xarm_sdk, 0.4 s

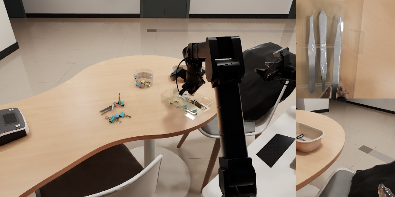R 248 -315 132, 99 -9 -13, -8 -99 6, 88. L 406 -17 38, 19 -27 -94, 3 -96 28, 7. Camera -119 709 565, 63 -56 -53, -66 -75 0
right.set_servo_cartesian([248.1, -314.6, 132.0, 155.5, -81.7, 19.5])
right.set_gripper_position(850)
left.set_servo_cartesian([406.1, -16.7, 38.1, 163.3, -10.1, 4.8])
left.set_gripper_position(66)

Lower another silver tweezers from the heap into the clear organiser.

right.set_servo_cartesian([248.1, -314.6, 132.0, 155.6, -81.7, 19.3])
left.set_servo_cartesian([408.7, -13.4, 34.9, 164.2, -10.5, 5.4])
left.set_gripper_position(0)
